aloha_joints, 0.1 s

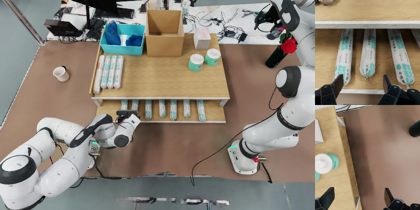R joints -4 7 -2 -80 3 90 5, 601 -570 495, 6 4 -100, -19 -98 -5, 88. L joints -15 -51 -90 -171 -23 158 -79, 189 222 135, 69 2 -72, 2 -100 -1, 71. Camera -279 26 1223, 45 2 -89, 2 -100 -1
[-0.263, -0.883, -1.578, -2.984, -0.402, 2.753, -1.371, 0.81, -0.069, 0.130, -0.033, -1.388, 0.055, 1.567, 0.095, 0.99]

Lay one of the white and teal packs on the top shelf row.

[-0.211, -0.875, -1.646, -2.978, -0.410, 2.793, -1.396, 0.80, -0.069, 0.130, -0.033, -1.388, 0.055, 1.567, 0.095, 0.99]
